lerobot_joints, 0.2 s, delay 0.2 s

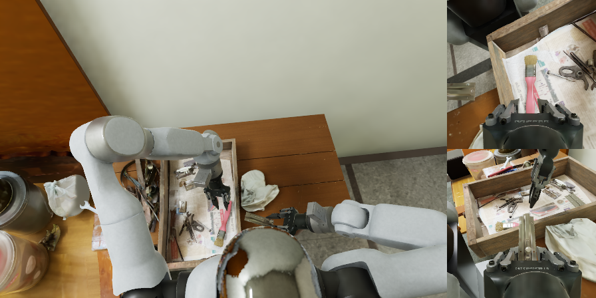R joints -91 -20 11 142 60 -4 -10, 218 -110 134, 18 69 -70, 94 -34 -9, 32. L joints 126 77 -61 -104 1 -46 18, 286 42 99, -41 -15 -90, 28 92 -28, 33. Camera -1 56 1182, 44 -3 -90, -6 -100 0
{"right_j1.pos": -90.9, "right_j2.pos": -20.3, "right_j3.pos": 11.2, "right_j4.pos": 141.8, "right_j5.pos": 60.3, "right_j6.pos": -4.4, "right_j7.pos": -10.2, "right_grip.pos": 31, "left_j1.pos": 126.2, "left_j2.pos": 76.6, "left_j3.pos": -60.5, "left_j4.pos": -104.1, "left_j5.pos": 0.5, "left_j6.pos": -46.4, "left_j7.pos": 17.7, "left_grip.pos": 33}

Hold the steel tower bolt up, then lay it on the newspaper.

{"right_j1.pos": -90.5, "right_j2.pos": -22.2, "right_j3.pos": 10.7, "right_j4.pos": 143.8, "right_j5.pos": 56.5, "right_j6.pos": -5.7, "right_j7.pos": -7.8, "right_grip.pos": 0, "left_j1.pos": 136.2, "left_j2.pos": 69.1, "left_j3.pos": -74.6, "left_j4.pos": -102.4, "left_j5.pos": -5.8, "left_j6.pos": -46.6, "left_j7.pos": 41.7, "left_grip.pos": 32}
